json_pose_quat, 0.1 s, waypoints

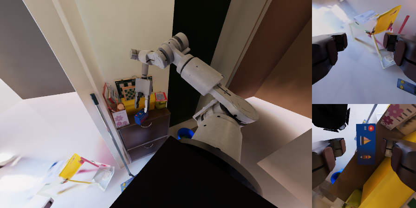R 572 -440 149, -4 29 -96, 99 14 -1, 101. L 667 430 -233, 74 0 -67, 2 -100 2, 102. Base. Head -50 36. Camera 33 -46 670, 54 -61 -58, -75 -66 -1
{"right": {"position": [0.572, -0.440, 0.149], "rotation": [0.113, -0.651, -0.745, -0.094], "gripper": 0.101}, "left": {"position": [0.667, 0.430, -0.233], "rotation": [0.005, 0.915, 0.015, 0.404], "gripper": 0.102}, "base": [0.000, 0.000, 0.000], "head": [-0.872, 0.628]}

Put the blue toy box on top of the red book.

{"right": {"position": [0.573, -0.439, 0.149], "rotation": [0.112, -0.652, -0.743, -0.099]}, "left": {"position": [0.668, 0.429, -0.232], "rotation": [0.005, 0.915, 0.014, 0.404]}, "base": [0.008, -0.009, 0.000], "head": [-0.868, 0.628]}
